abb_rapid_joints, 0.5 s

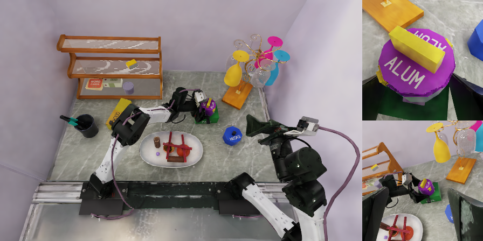R joints 31 23 67 -40 29 19, 163 -293 420, 100 4 5, 6 -93 -35, 89. L joints -41 134 90 28 34 12, 412 -170 84, 23 -95 -23, -97 -24 0, 88. Camera -156 5 976, 48 -4 -87, 0 -100 5
T_ROB_R: MoveAbsJ [31.2,22.7,66.6,-40.3,28.8,18.7], vmax, fine, tool0;
T_ROB_R: g_MoveTo 89.0;
T_ROB_L: MoveAbsJ [-41.5,134.4,89.7,27.8,33.7,11.6], vmax, fine, tool0;
T_ROB_L: g_MoveTo 88.3;

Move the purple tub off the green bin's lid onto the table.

T_ROB_L: MoveAbsJ [-41.8,134.2,90.5,26.9,32.8,10.7], vmax, fine, tool0;
